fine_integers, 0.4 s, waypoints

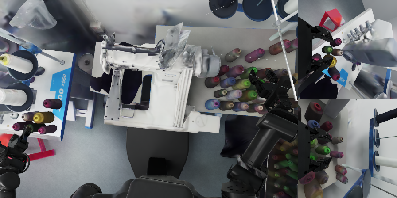R 502 -518 274, 81 0 -59, 0 -100 0, 66. L 180 727 270, 50 43 -75, 65 -76 -1, 67. Camera 296 3 1202, 7 5 -100, 1 -100 -5
50200,-51787,27352,-27956,9,-14234,6649,18040,72707,27048,-25578,-9364,-9690,6679

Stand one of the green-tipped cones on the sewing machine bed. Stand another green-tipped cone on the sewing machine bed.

51808,-52245,22793,-27944,-9,-14250,6634,19012,73331,22443,-25591,-9397,-9739,6641
